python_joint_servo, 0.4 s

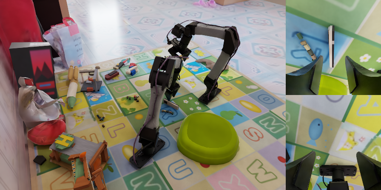R joints 5 75 71 -66 2 4, 248 -290 177, 33 0 -94, 1 -100 0, 84. L joints -70 117 93 -62 -13 -71, 143 -59 66, 23 1 -97, 3 -100 0, 46. Camera -418 802 873, 53 -58 -62, -73 -68 0
right.servo_j([0.084, 1.312, 1.237, -1.157, 0.027, 0.075])
right.gripper.move(0.084)
left.servo_j([-1.218, 2.048, 1.628, -1.080, -0.226, -1.235])
left.gripper.move(0.046)

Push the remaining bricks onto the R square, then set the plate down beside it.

right.servo_j([0.084, 1.313, 1.237, -1.157, 0.027, 0.075])
right.gripper.move(0.085)
left.servo_j([-1.224, 2.038, 1.583, -1.043, -0.228, -1.238])
